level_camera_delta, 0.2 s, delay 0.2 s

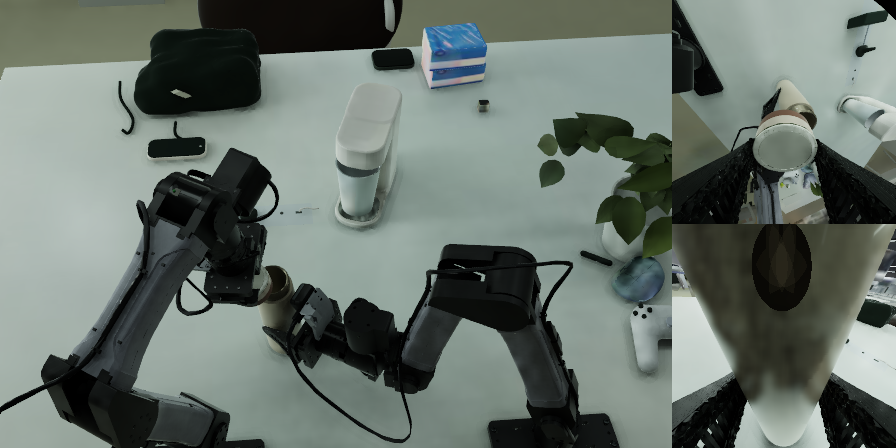R -91 1031 715, -85 13 51, 50 -14 86, 64. L -121 854 653, 17 95 27, 9 -29 95, 64. Camera 1123, 0 75 67, 100 0 0

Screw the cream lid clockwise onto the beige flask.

R494513488517500486459 L500500500500500500493
